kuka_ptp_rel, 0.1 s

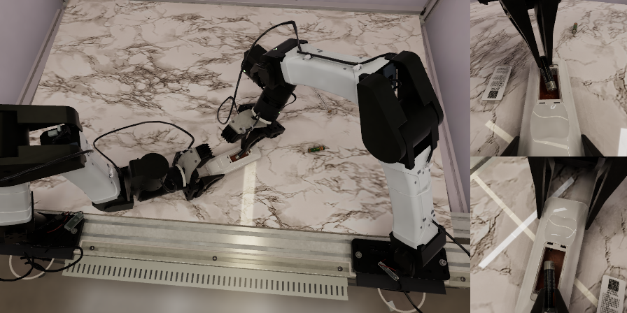R joints 43 129 98 -65 -36 -94, 230 -55 41, -46 37 -81, 70 71 -7, 9. L joints -69 119 27 69 -8 -4, 180 16 12, 48 -80 -37, -86 -51 0, 51. Camera -104 -57 716, 41 4 -91, 8 -100 0

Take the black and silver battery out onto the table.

R: PTP_REL {A1 -0.68, A2 0.39, A3 2.90, A4 -2.44, A5 -0.14, A6 -0.08}
R: GRIP(0.0)
L: PTP_REL {A1 -0.11, A2 -0.02, A3 -0.05, A4 0.02, A5 -0.10, A6 -0.04}
L: GRIP(10.2)
